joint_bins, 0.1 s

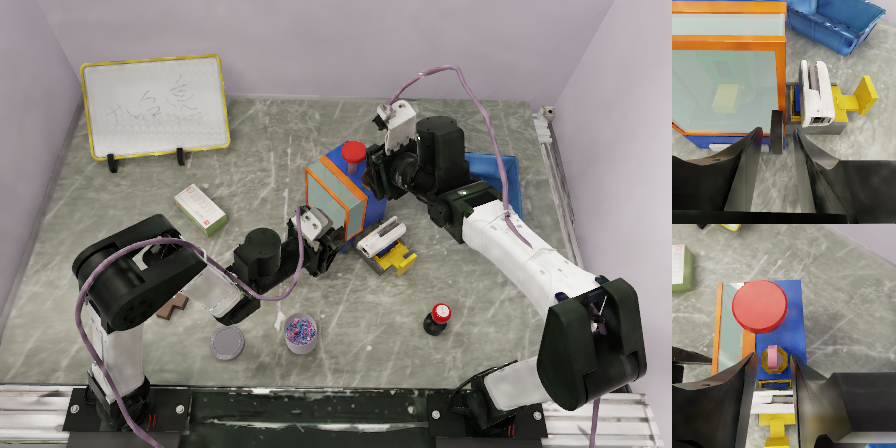R joints 23 82 60 -6 -14 -7, 379 -104 209, 70 55 -45, 62 -78 1, 32. L joints -48 110 33 70 2 1, 310 -41 89, 65 -75 -10, -76 -65 0, 31. Camera -175 -14 938, 52 -3 -86, 1 -100 4

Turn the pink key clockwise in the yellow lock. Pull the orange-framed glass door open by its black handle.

128 128 128 128 128 128 77 128 128 128 128 128 128 74
